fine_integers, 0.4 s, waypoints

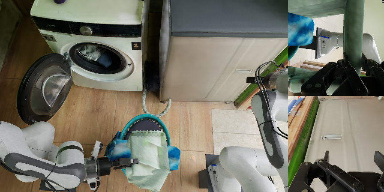R 353 -517 811, 52 0 -86, 1 100 1, 88. L -23 31 702, 21 -93 -29, 8 -28 96, 27. Camera -146 -19 1693, 41 2 -91, 5 -100 0
35300,-51669,81104,202,25992,86,8760,-2259,3131,70162,18503,2203,1473,2740

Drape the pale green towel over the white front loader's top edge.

35300,-51671,81106,201,25992,84,8760,-1421,2444,78338,17240,2483,2021,17
